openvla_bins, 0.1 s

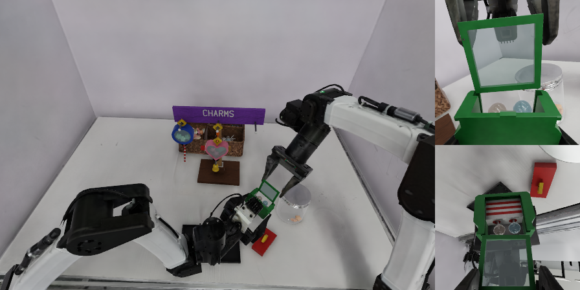R 145 102 640, -51 80 30, 70 59 -40, 52. L 108 172 687, 70 -48 53, 69 65 -33, 74. Camera 691, 2 -74 -67

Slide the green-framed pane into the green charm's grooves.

128 128 128 128 128 128 133 128 128 128 128 128 128 187
